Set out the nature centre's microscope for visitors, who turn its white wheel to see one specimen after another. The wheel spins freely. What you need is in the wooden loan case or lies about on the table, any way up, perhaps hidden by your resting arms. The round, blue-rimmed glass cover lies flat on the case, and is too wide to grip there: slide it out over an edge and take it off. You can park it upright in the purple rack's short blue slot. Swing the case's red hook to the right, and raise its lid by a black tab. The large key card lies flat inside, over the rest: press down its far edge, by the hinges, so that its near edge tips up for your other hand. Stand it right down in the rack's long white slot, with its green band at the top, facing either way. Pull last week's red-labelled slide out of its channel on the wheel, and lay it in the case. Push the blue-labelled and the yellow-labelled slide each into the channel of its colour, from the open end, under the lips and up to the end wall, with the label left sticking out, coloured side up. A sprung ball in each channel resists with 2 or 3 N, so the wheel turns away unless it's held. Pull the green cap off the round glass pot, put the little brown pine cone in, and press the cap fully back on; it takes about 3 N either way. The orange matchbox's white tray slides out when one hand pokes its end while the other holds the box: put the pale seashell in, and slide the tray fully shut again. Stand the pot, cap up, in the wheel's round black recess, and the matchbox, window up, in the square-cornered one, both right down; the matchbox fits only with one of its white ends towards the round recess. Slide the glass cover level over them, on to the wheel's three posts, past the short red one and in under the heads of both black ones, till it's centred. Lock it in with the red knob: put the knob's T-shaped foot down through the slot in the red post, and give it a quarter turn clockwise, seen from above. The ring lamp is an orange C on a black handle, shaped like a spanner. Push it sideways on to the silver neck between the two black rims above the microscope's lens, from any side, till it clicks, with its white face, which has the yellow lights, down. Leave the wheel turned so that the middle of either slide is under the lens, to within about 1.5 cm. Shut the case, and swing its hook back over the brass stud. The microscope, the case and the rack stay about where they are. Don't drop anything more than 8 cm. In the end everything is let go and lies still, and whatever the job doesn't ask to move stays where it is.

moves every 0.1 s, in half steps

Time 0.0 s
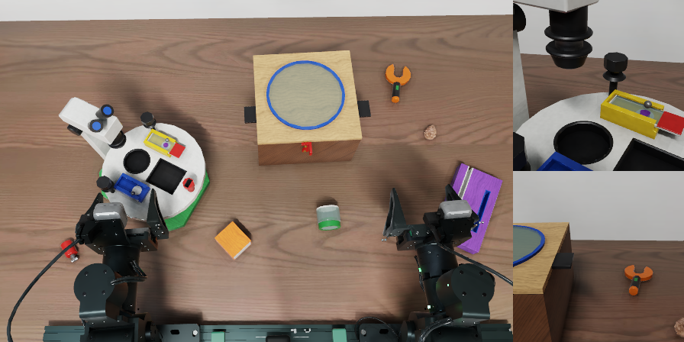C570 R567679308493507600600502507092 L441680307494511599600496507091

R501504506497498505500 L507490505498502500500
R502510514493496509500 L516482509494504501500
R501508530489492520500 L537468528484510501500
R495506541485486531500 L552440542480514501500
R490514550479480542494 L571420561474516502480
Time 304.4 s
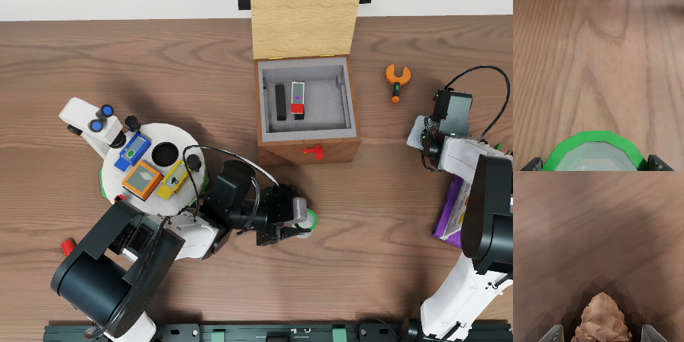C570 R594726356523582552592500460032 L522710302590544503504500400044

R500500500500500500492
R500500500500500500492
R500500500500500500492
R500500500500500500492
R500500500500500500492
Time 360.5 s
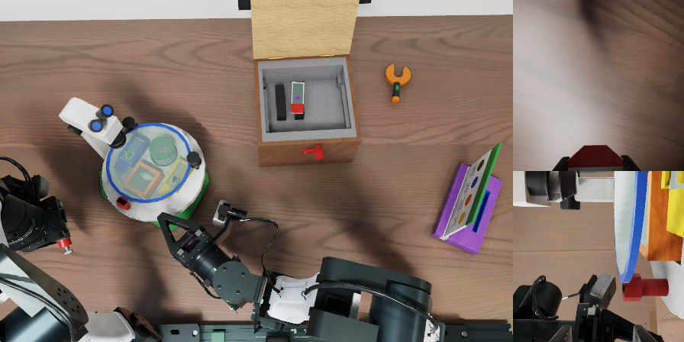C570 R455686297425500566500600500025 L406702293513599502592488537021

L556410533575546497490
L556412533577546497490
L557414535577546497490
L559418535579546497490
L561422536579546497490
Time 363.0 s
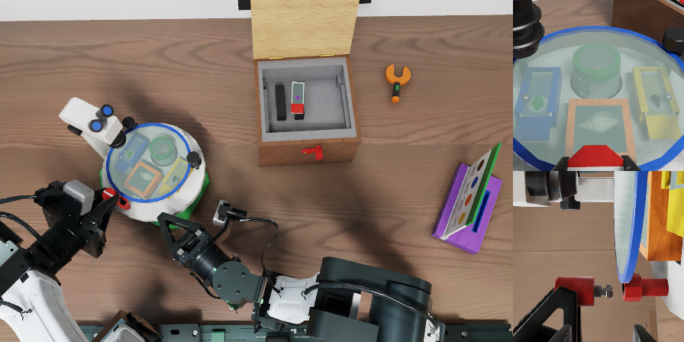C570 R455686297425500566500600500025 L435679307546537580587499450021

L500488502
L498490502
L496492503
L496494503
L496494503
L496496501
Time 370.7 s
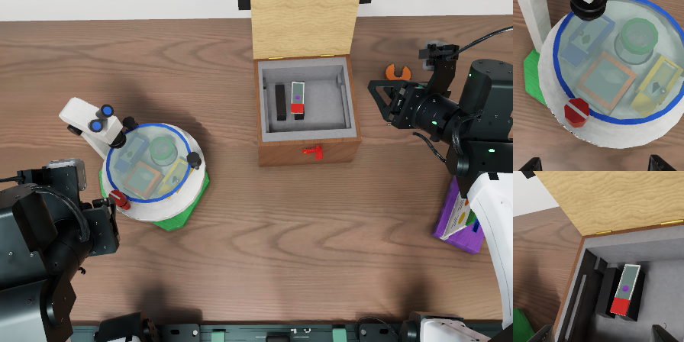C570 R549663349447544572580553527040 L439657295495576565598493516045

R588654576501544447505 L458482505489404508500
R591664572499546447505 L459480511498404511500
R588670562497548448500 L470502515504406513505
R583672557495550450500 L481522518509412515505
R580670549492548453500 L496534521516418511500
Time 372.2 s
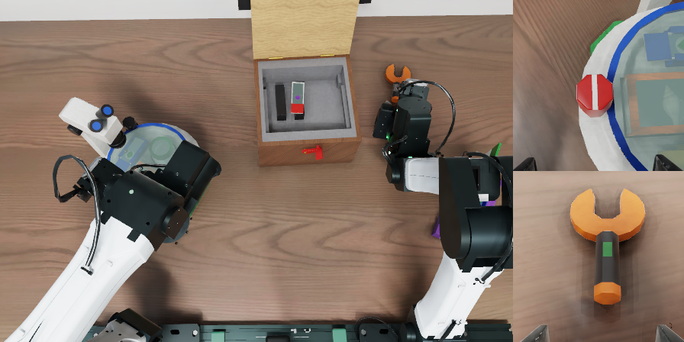C570 R574718369515554583598501481044 L444673300446577534553500585050

R508512509 L494498503505498505500
R506508509 L496498503505498505500
R503500508
R503498506
R501498504
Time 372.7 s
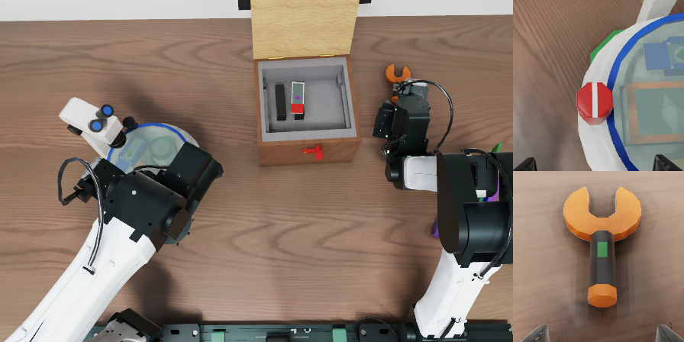C570 R575719370517554583598500480044 L443673301444575535552499585050

hold
hold
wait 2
L490504504500500498500
L481508505499498496500
L462518515
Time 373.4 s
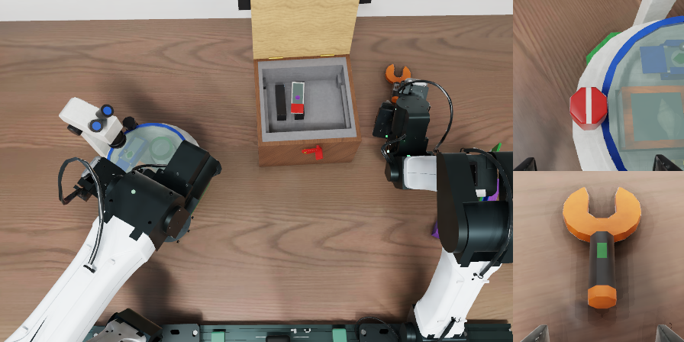C570 R575719370517554583598500480044 L442674303444575536551497586050

L447526521496498499500
L454534516492502499500
L469538507488506500500
L486536498487508498500
L493536497487506498500
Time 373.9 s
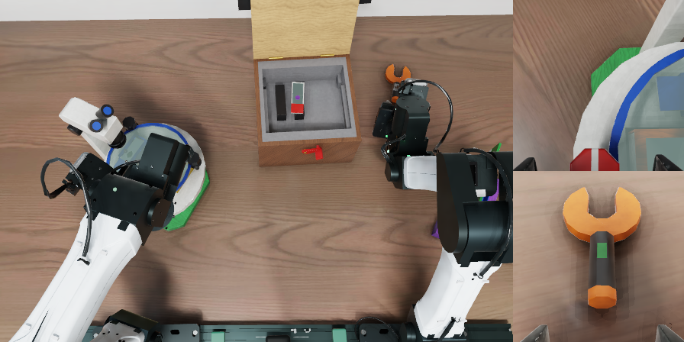C570 R575719370517554583598500480044 L435681306443575534550498587050

L500526498491506497500
L504518499493504497500
L504510497495504497500
L502506498
L502504498
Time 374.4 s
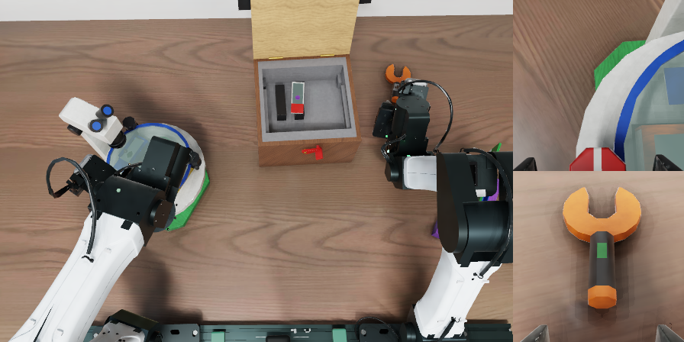C570 R575719370517554583598500480044 L435683306443575533551501586050

hold
hold
hold
hold
L500500500500498498460
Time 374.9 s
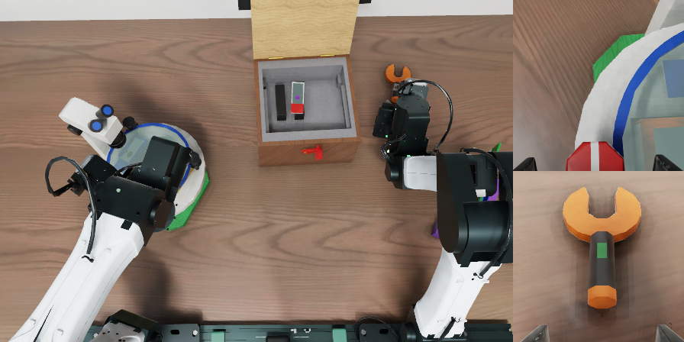C570 R575719370517554583598500480044 L435684306444576533553501585050

L498498500502498500460
L498498500502498500471
L498498500502498500480
L498498500502498500480
L500498500502498500480
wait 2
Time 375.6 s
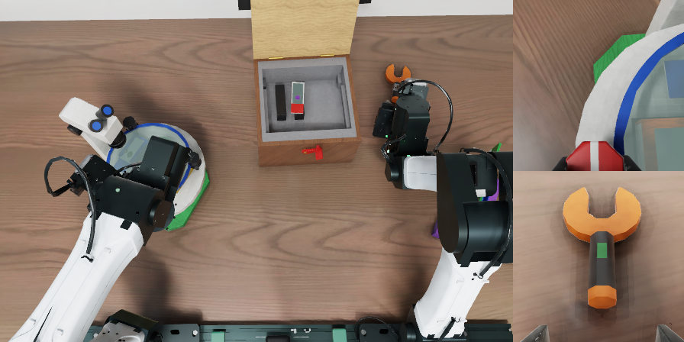C570 R575719370517554583598500480044 L435684306444576533552501585021

hold
hold
L500500500
L498502498500502500490
L497508494498504498490
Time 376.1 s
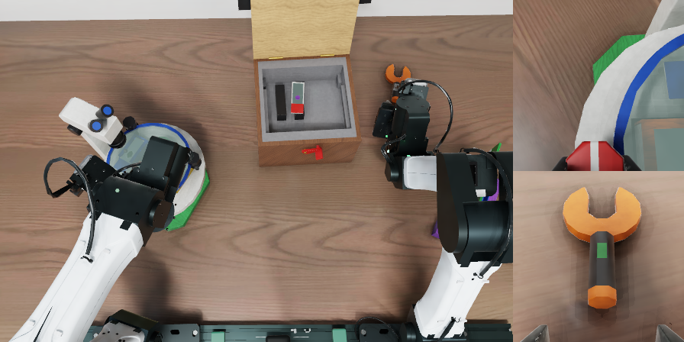C570 R575719370517554583598500480044 L435684306445576533552500586021

L496514490497508496490
L497514492495516497490
L499514492492522499490
L501514492490528502490
L501514492489530504490
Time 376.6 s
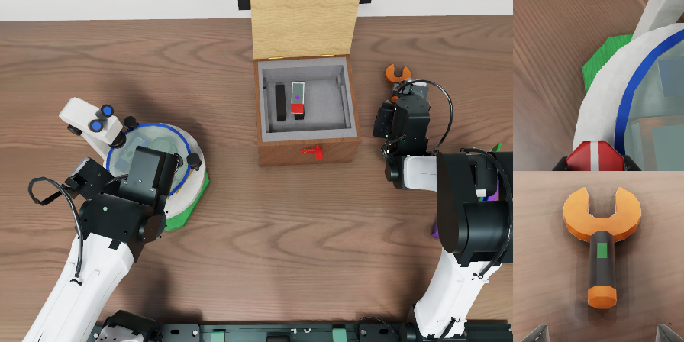C570 R575719370517554583598500480044 L434684306449576541559496581021

L501514492489532504490
L501514492487532504490
L501516492487532504490
L501516492487534504490
L501516492487534506490
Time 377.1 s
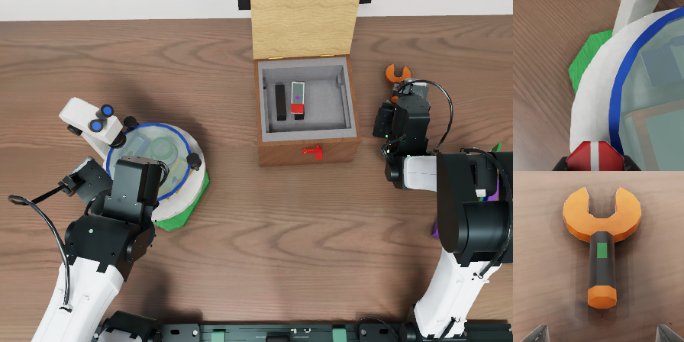C570 R575719370517554583598500480044 L434684306457576549571495570021

L503516491487534506490
L501516492487530506490
L501516492487526506490
L501516492489520506490
L501516492489516506490
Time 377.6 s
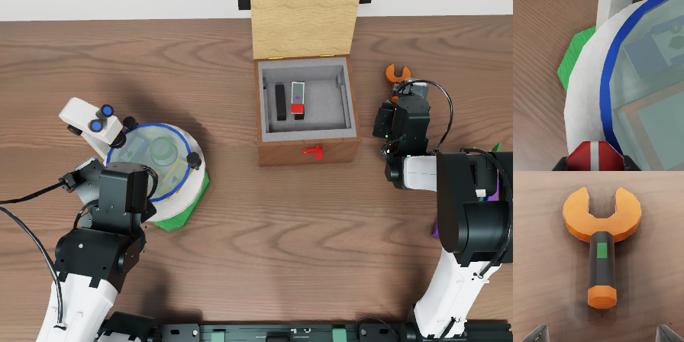C570 R575719370517554583598500480044 L435684306463576553580497560021

L498516490490512504490
L499516492490508504490
L499516492490506504490
L497516492490504504490
L497516492490504504490
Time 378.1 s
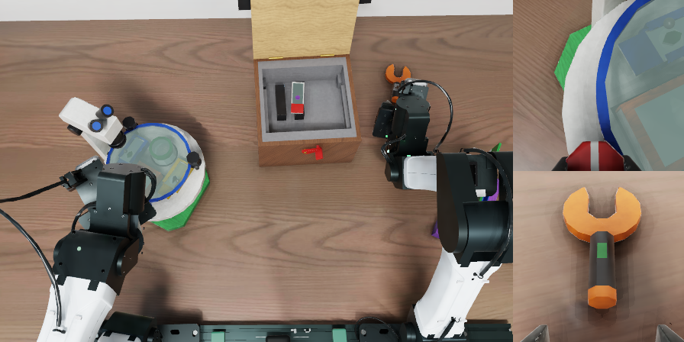C570 R575719370517554583598500480044 L435684306465576554582498557021

L497514492492502503490
L499514492494502501490
L497510492
L499510494
L499510494
